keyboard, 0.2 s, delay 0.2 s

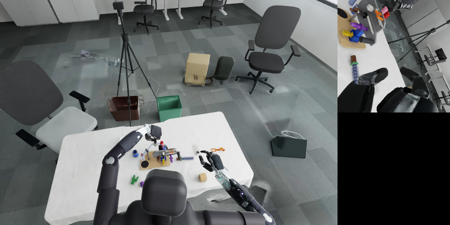R 194 947 440, -64 30 71, 25 -79 56, 22, tips 17 18 127, 21 71 146, 6 38 86, -11 34 83, -29 33 81. L -98 971 561, -4 97 26, 99 1 13, 11, tips -34 17 128, -32 63 143, -11 34 84, 6 36 82, 22 39 80. Camera 1186, 0 78 63, 100 0 0

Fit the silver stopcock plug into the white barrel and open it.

R> z8 L> f2 x11
